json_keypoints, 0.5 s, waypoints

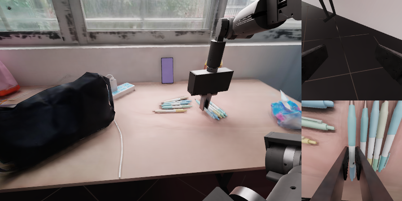R 418 -519 26, 0 0 -100, -35 -94 0, 10. L 566 403 -370, 74 1 -67, 1 -100 0, 86. Base. Head -35 32. Camera 129 -43 370, 70 -49 -52, -57 -82 0
{"right": {"points": [418.1, -518.9, 145.9, 423.1, -505.0, 25.8, 412.5, -533.5, 25.9]}, "left": {"points": [477.2, 402.5, -289.0, 566.5, 350.3, -369.7, 565.3, 456.3, -369.9]}, "base": [0.0, 0.0, 0.000], "head": [-0.608, 0.558]}

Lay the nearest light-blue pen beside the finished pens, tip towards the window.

{"right": {"points": [417.8, -519.7, 141.3, 422.2, -508.2, 21.2, 413.1, -532.5, 21.4]}, "left": {"points": [477.3, 402.4, -288.9, 566.6, 350.3, -369.6, 565.3, 456.3, -369.9]}, "head": [-0.606, 0.558]}
